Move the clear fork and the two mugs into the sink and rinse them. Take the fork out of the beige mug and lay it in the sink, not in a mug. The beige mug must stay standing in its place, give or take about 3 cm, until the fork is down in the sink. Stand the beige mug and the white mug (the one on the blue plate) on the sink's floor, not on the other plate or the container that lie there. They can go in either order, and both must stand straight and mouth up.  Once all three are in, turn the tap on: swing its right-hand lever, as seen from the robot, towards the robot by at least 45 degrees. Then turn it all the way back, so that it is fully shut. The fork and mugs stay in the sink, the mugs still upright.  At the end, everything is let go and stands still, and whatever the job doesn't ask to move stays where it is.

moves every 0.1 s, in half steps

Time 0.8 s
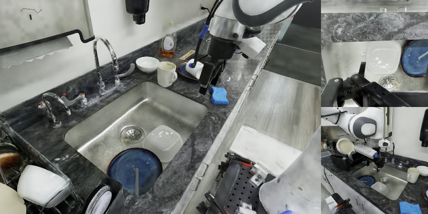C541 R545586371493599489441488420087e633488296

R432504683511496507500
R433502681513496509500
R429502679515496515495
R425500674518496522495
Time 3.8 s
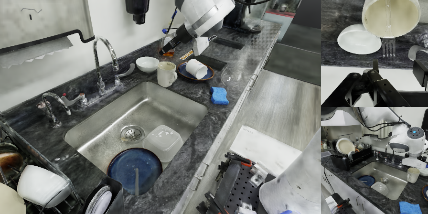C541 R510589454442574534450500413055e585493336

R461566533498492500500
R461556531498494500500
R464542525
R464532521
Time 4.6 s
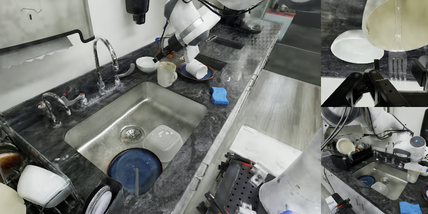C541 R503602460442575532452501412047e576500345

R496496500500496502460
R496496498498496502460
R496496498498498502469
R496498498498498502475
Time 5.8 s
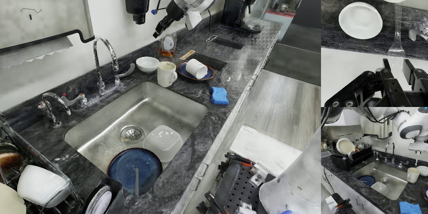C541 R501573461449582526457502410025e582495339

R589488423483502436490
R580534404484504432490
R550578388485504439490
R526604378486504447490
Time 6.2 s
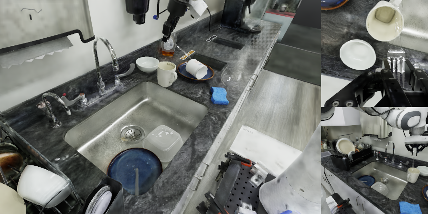C541 R511573450477596518461508408025e584492335

R515620375490504453490
R515624375490504455490
R514624377492504455490
R512622381492504455490
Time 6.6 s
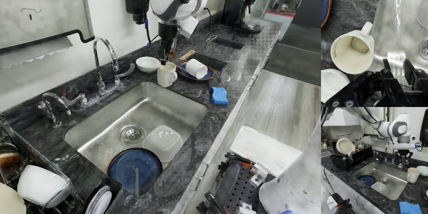C541 R511594429503600509465509407025e579493331

R509606396495504459490
R510590410497504464490
R511554447500504476490
R512526473503504486490
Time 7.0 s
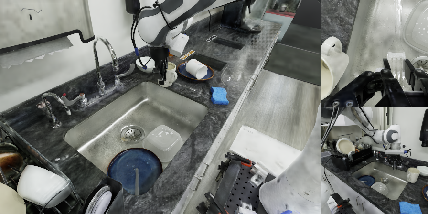C541 R511608416518598505468510406025e573495331

R515504493505506492490
R516494499506506495490
R516492499506506495490
R514492499506506495490
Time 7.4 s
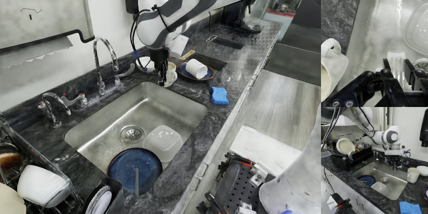C541 R511609416520598505468512406025e573496331

R512492497504504496490
R509492493
R505494492
R505496492
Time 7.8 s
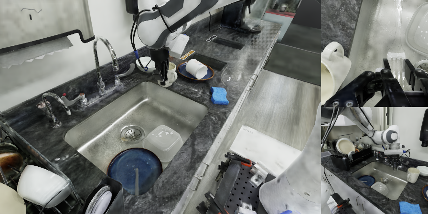C541 R512608416521597507466514407025e573495330

R502500494
hold
hold
hold
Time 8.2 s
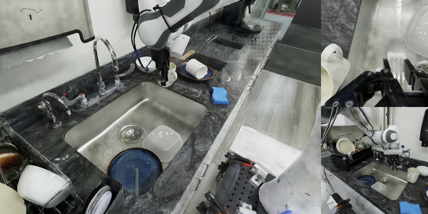C541 R513608415521597506466514407025e574495330

hold
R498500504
R498500504
R498500504
R498500504
R498500504
R498500504
R498532506
R499564506
R501614508
R503654510
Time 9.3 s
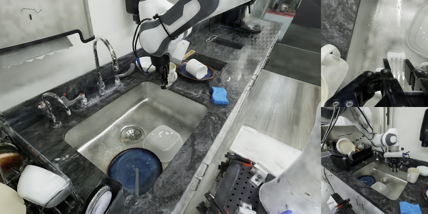C541 R513615415521597508467515407025e571497331

R503680512
R501688514
R499690514
R497686514
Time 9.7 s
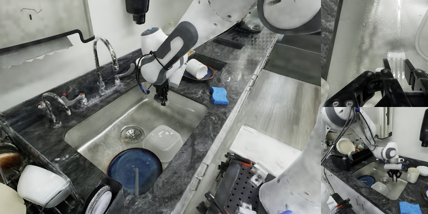C541 R515641417523597509467516407025e561506336

R495662512
R491638513496500504490
R487606513496500506490
R483584513496500506490
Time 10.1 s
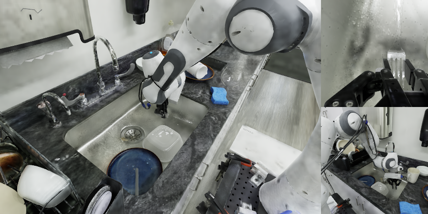C541 R517660417523597509467517407025e553516341

R483554511496500506490
R483534509496500506490
R483522507494500505517
R486516505494500505517
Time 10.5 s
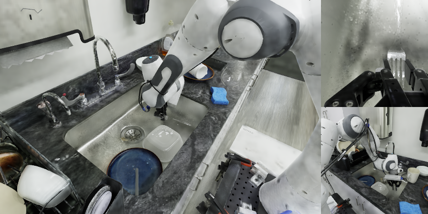C541 R516663418523597510467517407029e552519343

R488516503494500503517
R490518501494500503509
R492516501
R496512502
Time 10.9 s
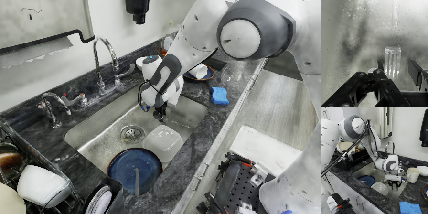C541 R515665418521598508467514407042e552520344

R498506500
hold
hold
R500496496
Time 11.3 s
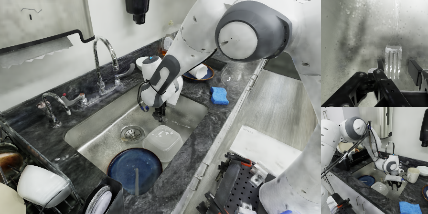C541 R514666418520598507467514407042e551521345

R502496496
R502498498
R502498498
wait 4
R500470498
R500442498
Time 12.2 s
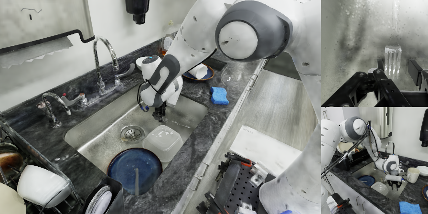C541 R514666418521598507467514407042e551521345

R500398496
R502362496
R506338495
R513330491502498500500
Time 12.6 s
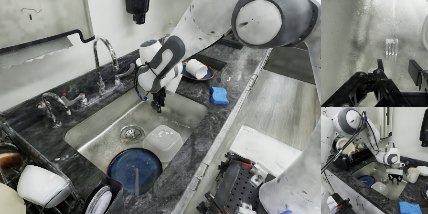C541 R511647419520598506466512407042e557512341

R519332494504498504500
R522338498503496508500
R526344506505494514500
R527348512504492518500
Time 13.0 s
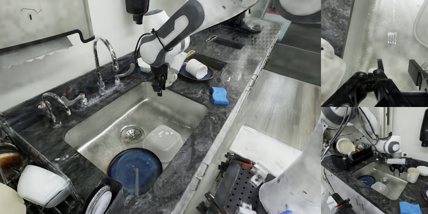C541 R511622421513599507466511407042e569500336

R528352520504490522500
R528354528504490526500
R528376553504490528500
R524398574503492530500
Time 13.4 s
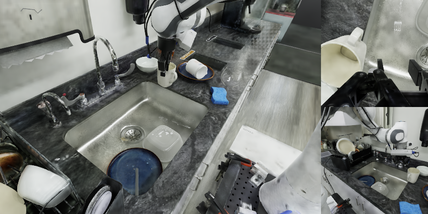C541 R513600428499600509469509405042e580493333

R519444584502494524500
R512480591502494518500
R502504566503496510500
R494516546504498504500
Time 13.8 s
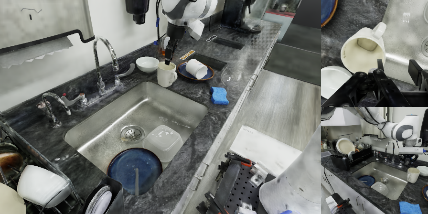C541 R516594438489599509471505405042e583492335

R490516527
R486512519
R489508517
R491506517
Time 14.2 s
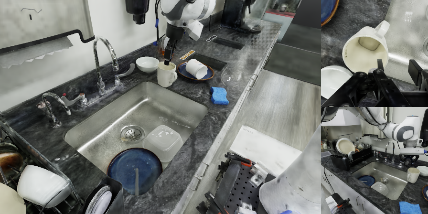C541 R515595439489599509471506405042e582493336

R493506513
R495506510
R498504506
hold
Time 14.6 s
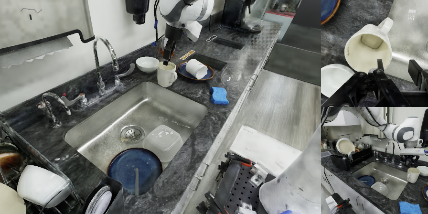C541 R514596441489599511471507405042e581494337

hold
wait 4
R498526502
R494552503
R491572507
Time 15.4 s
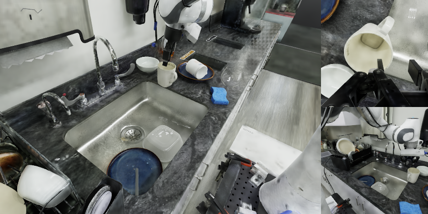C541 R514597441488599511471507405042e580495337

R493584507
R496578506
R496568504
R498542502
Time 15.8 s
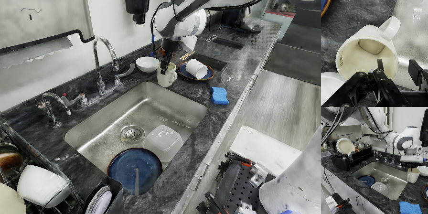C541 R512610443489599510471507405042e575499341

R500522498
R502506498500498500460
R502500496500498500460
R502498496500500500462
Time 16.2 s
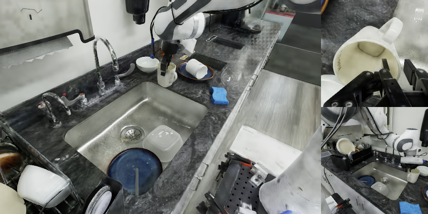C541 R512612443489599510471507405023e574500342

R500498496500500500472
R500498496500500500482
R500498496500500500492
R502472496500500500494
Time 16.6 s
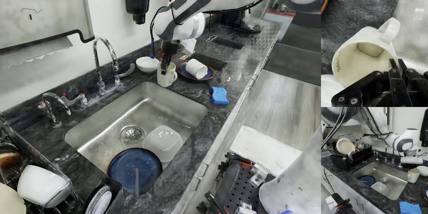C541 R512612443489599510471507404006e574500342

R502444496500500500494
R497422466500500500494
R496402433
R494414409
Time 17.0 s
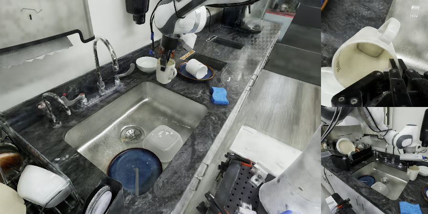C541 R510604440488599510472507404006e577497339

R497434391
R505462412
R515480441
R519488469
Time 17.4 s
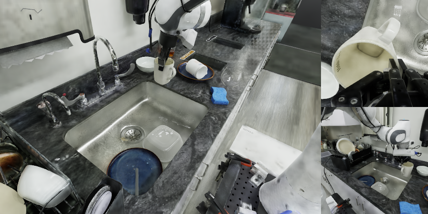C541 R508599429487599509473506404006e582492333

R519490488502504496494
R515490493502504496494
R512488497502504498494
R508488497
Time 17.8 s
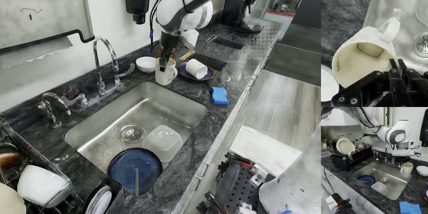C541 R510599428488599510472506404006e584491332

R506490497
R504494498
hold
hold
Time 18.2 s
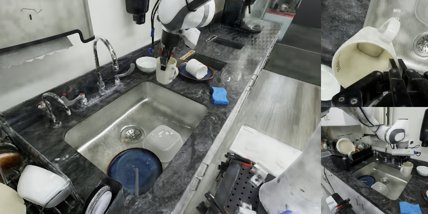C541 R510598428488599510471506404006e585491331

hold
hold
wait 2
R496508472
R491514439
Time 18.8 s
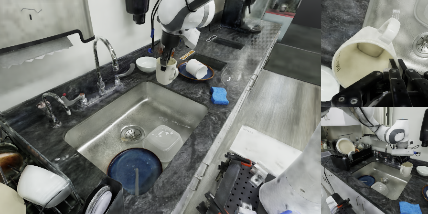C541 R510598426489599510471506404006e585490330

R487522393
R484524356
R478526334
R477524325502496504494
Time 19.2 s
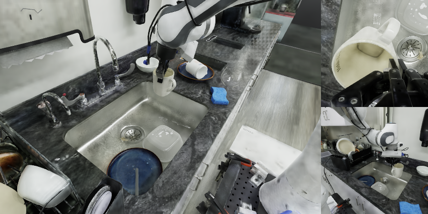C541 R507603410490599510471506404006e588488326

R464522330502490504494
R455522338502486504494
R438522348502480504494
R426524357502476504494
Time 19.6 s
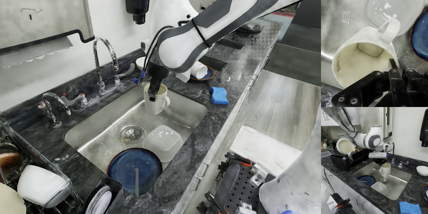C541 R498608382489599509480506402006e592486319

R415526366502474502494
R406528372502472502494
R389536392502474502494
R373546411502476502494
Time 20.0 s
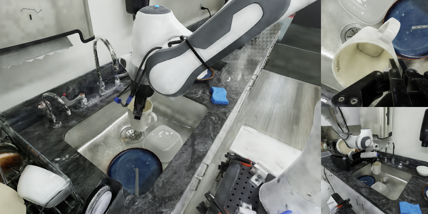C541 R486611360487599507494507400006e587487317

R351556457502484500494
R332566494500490500494
R333582524
R338598537
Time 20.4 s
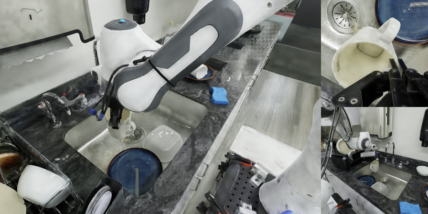C541 R467618357486599508501508400006e572494319

R375618532
R406628524
R437626515
R457618510
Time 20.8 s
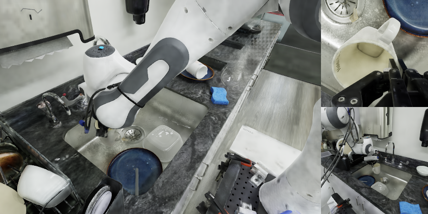C541 R456636360488599509501509400006e556505322

R467590505494502503494
R474568504494502503494
R476540504494502503494
R478522502494502503494
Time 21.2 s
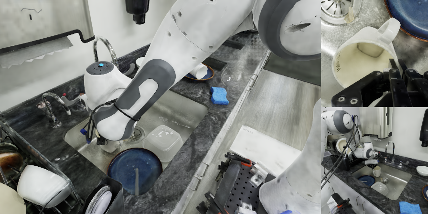C541 R455645360488599509502509400006e551511323

R480510502494502503494
R482508500494502503494
R484508501494502503529
R488510501496502502529
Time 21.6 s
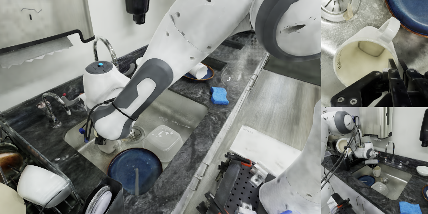C541 R453645361486599508500508400013e550512324

R494510501496500502527
R500514498498498500517
R504514496498498498508
R504510496
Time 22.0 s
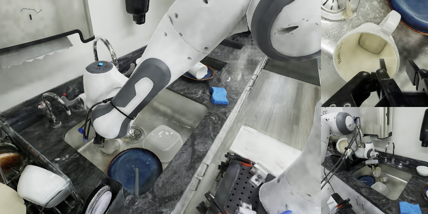C541 R452646361486599507500507400035e550512325

R502504498
hold
hold
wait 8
R508466497
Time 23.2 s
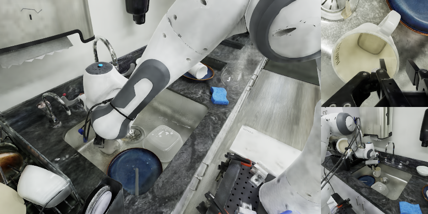C541 R452646361486599507500507400035e550512325

R512434495
R537390491504500498500
R563358487506502499500
R605354487512502495500
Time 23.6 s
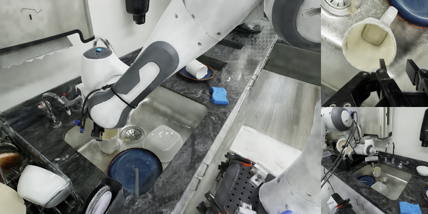C541 R453633361485599508501508400035e556506323

R642360486519504494500
R667378492525506492500
R679392497527508494500
R685412520533510495500
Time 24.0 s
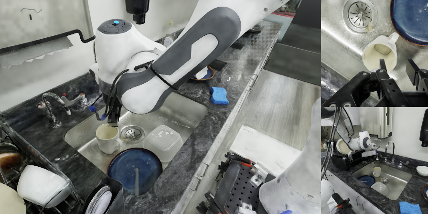C541 R468616362488598518501518402035e572493318

R685428538537510495500
R677452563543512494500
R668470580547512496500
R657486593549512496506
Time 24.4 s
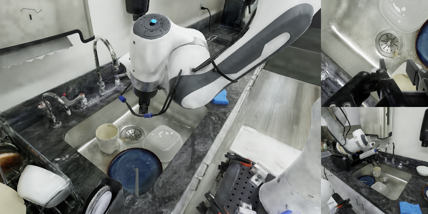C541 R495607374494590542498542409036e593486316

R650494603549512496506
R644496606549512496506
R637496608550510498500
R633494608550510498500
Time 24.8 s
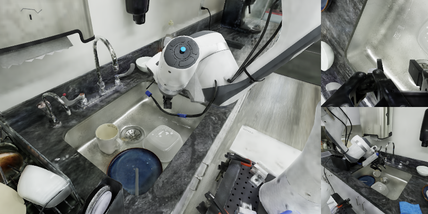C541 R516607393500577564497564424044e600484316

R631494607550510498500
R629494607550508498500
R627494607550508500500
R625496607550506500506
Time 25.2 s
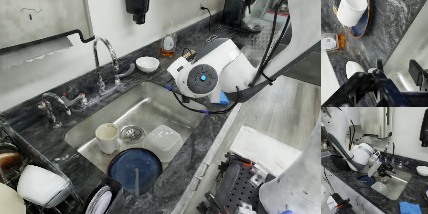C541 R533606409506559580496581441044e602484317

R623500607550506500506
R619506608548506498506
R613512612548506498500
R592518624544504498500
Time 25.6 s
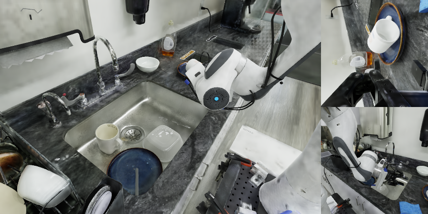C541 R554604427512535593497594465051e599485321

R573526637542502500500
R541532634534500501500
R517536630526498500500
R496534590516496501500
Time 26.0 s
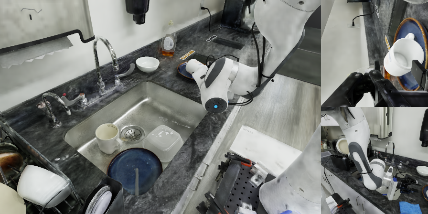C541 R566605446517515597499599485051e586491332

R487528555508496503500
R484520527504494504500
R487510513501494506500
R489506507501494506500
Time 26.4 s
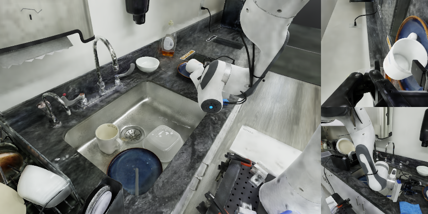C541 R565608451517513598500599487051e580494337

R490504505501494506500
R494506503500496504500
R498506504
R500504502
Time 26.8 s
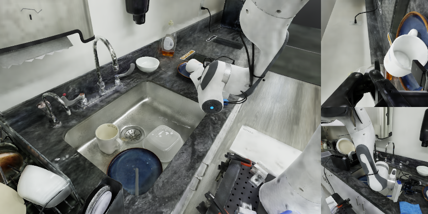C541 R564608451514512598498599488051e580495337

R500504502
hold
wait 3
R502506520
R506510543498498500500
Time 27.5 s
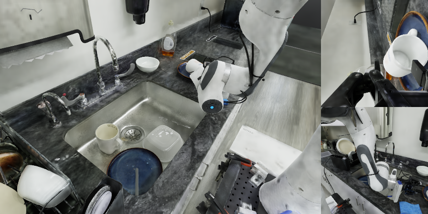C541 R564608452514513598498599487051e580495337

R509512563
R510514573
R506514569
R503512562
